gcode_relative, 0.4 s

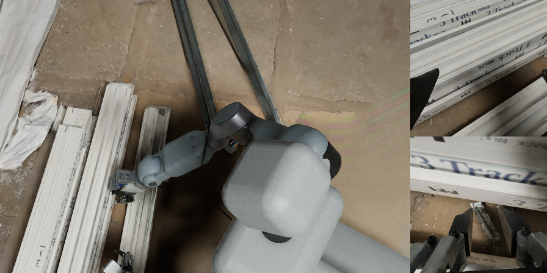R 564 -37 18, 42 27 -87, 56 -83 1, 29. L 422 204 228, 81 -13 -57, -16 -99 0, 101. Camera -6 314 1836, 21 -36 -91, -87 -49 0

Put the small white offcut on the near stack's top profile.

T1 G91 G1 X-1.8 Y0.8 Z-4.8 A0.0 B0.1 C0.0 S29.2
